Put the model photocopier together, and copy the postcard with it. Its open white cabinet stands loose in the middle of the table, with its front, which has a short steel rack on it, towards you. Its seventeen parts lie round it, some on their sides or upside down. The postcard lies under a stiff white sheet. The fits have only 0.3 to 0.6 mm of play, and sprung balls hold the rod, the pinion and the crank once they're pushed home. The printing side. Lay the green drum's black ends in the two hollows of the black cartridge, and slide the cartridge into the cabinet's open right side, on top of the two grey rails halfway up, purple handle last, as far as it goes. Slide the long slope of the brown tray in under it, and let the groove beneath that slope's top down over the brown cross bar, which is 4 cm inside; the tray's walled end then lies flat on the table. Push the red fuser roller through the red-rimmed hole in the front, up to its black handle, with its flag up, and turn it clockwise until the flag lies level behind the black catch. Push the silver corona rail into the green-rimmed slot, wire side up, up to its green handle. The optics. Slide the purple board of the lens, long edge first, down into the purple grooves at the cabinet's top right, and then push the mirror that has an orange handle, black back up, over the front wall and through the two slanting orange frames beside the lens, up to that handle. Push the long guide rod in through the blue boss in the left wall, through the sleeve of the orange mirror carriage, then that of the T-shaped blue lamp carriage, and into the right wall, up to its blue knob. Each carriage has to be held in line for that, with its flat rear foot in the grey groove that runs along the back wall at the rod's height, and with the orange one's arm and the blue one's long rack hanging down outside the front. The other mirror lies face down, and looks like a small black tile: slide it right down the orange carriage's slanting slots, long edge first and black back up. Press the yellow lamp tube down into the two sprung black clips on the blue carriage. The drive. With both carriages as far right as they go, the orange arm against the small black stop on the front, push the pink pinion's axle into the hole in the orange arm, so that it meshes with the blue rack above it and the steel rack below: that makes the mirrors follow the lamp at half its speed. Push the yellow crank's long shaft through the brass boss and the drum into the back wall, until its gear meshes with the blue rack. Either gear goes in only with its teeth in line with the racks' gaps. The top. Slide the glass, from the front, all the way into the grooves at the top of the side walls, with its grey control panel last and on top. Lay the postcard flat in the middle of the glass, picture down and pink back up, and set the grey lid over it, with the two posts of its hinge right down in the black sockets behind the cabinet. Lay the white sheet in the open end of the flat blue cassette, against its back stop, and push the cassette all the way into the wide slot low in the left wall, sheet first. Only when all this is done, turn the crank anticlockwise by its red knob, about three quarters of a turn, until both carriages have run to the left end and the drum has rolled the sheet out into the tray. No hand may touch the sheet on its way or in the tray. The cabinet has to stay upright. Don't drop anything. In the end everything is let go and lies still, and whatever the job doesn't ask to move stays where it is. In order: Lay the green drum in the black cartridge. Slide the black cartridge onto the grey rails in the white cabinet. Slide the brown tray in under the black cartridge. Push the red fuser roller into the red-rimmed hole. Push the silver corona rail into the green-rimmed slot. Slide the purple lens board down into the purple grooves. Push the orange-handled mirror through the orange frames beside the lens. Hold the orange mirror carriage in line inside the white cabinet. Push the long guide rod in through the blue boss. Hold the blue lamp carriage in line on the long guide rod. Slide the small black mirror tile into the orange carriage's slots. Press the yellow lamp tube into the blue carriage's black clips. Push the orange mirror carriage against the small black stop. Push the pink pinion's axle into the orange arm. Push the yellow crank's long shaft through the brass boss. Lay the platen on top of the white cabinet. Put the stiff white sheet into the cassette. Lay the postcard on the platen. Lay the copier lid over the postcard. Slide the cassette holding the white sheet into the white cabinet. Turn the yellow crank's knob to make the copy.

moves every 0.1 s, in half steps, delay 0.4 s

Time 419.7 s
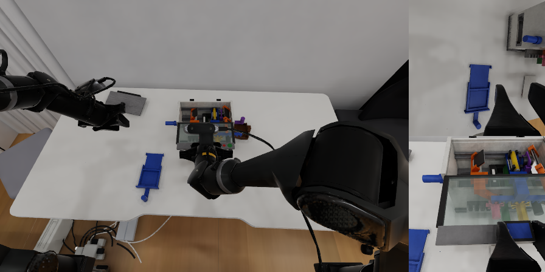C556 R500632331499564576600498503030 L437620338536590527592462505031

hold
hold
R500500508
R501500514
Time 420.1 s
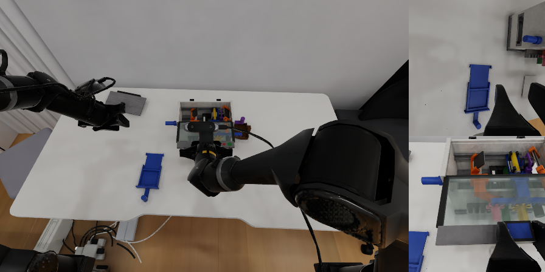C556 R500632332499564576600499503030 L437620338536590527592462505031

R501500520
R501500520
R500500534
R500498548
R499498560
R499498558
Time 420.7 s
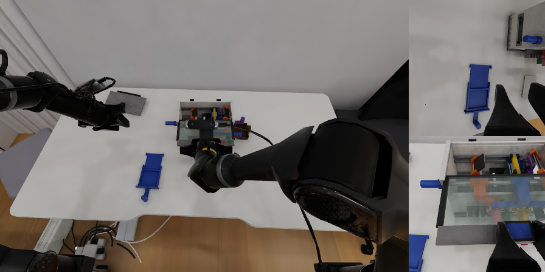C556 R500633335499564576600499503030 L437620338536590527592462505031

R500498540
R500498532
R497498530
R497498530
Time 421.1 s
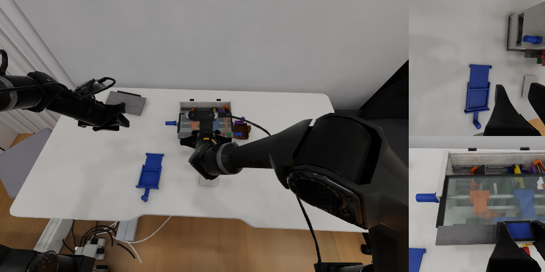C556 R500633344499564577600498503030 L437620338536590527592462505031

R497498526
R499498518
R499498516
R499498516
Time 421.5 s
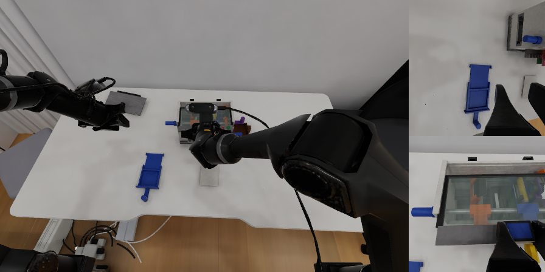C556 R500633349499564577600498503030 L437620338536590527592462505031

R499498518
R499498518
R499498512
R498498506
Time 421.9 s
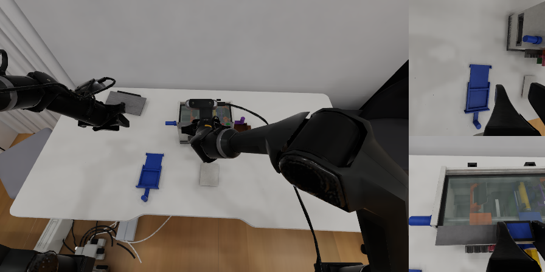C556 R500633352499564576600498503030 L437620338536590527592462505031

R498498506
R498498506
R498498506
R498500504
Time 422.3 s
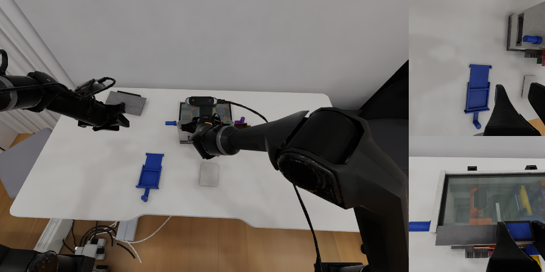C556 R500633354499565576600498502030 L437620338536590527592462505031

R498500504
R500500504
R500500504
hold
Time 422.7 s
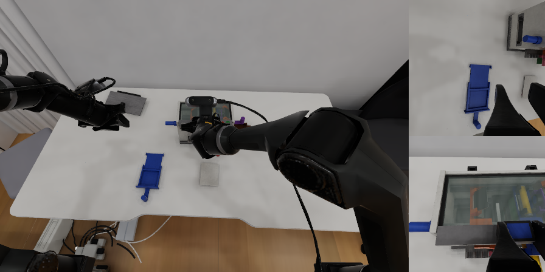C556 R500633354499565576600498502030 L437620338536590527592462505031

R500500504
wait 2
R500500502
R500500500
R500500500500500500514
R500500500500500500509
R500500500500500500506
R502508490
R499512484
R499512484
R501510486 L526514493498502504540
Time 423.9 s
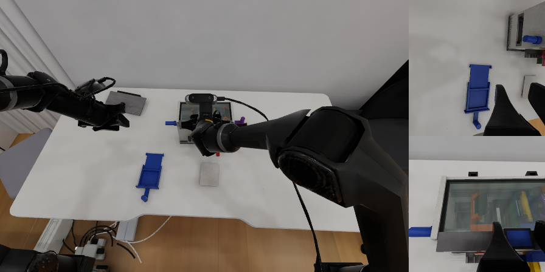C556 R500631356499564577600498503039 L437620338536590527592462505031

R501510488 L549528484496502508540
R502506490 L567540477497502512538
R502504494 L545532484498502508519
R501486486502502504500 L545534484498502510507
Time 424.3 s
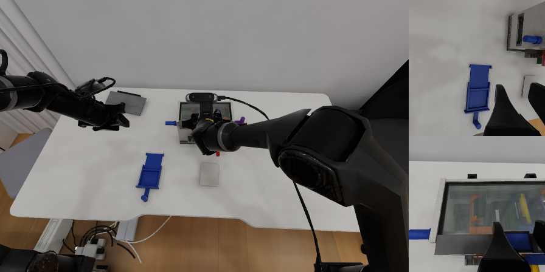C556 R500631356499564577600498503039 L437620338535590527592462505038

R501466478506502506500 L551540482497502512500
R501450472510500506500 L565548477495502514500
R499456484512500503500 L543538482496500510500
R515460487508496504500 L543538482496500510500
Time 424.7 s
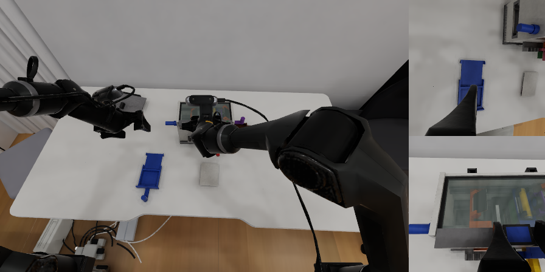C556 R500632354499565576600499503039 L447624335532591525594466503083

R531464484504492506500 L551542482496502510500
R539462480502490506500 L565550477497502512500
R526472491502492506500 L545538484496502510500
R540482494496490506500 L545536488498502510500
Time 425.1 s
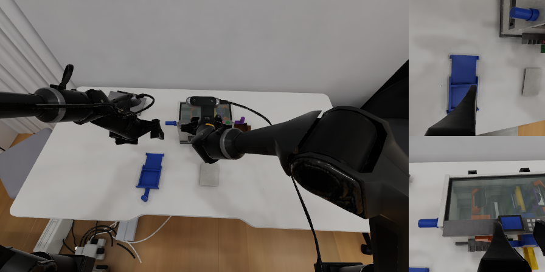C556 R500627349497562578600502502039 L456630332527593524596472502084

R558490495490486506500 L556536489501502512500
R576494492484484509500 L569540487501502512500
R552494496488488507500 L550530494500502508500
R552494494488492507500 L550530494500502508500
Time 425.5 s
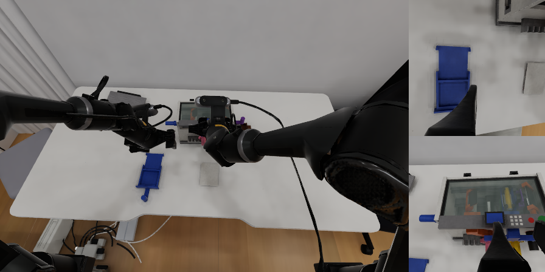C556 R506623346492562578600505506039 L465636328521596520598479501084

R560494491486492505500 L560536491500502510500
R574496488482492505500 L571542485501502512500
R556496493488494505500 L549532488500502510500
R554496491488494503500 L545532486499502512500
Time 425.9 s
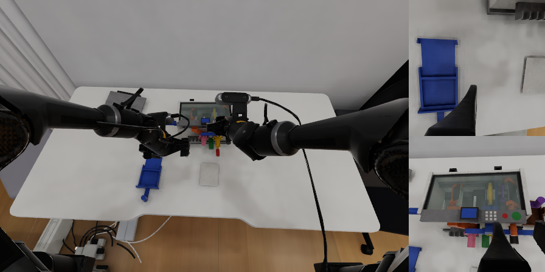C556 R516622344485568572599511511039 L474641325515597519599485499084

R564496491486496503500 L551538484497502512500
R576496488482496503500 L565544479495502514500
R556496491486496501500 L543534484497502512500
R556496489486498503500 L543534484497502512500
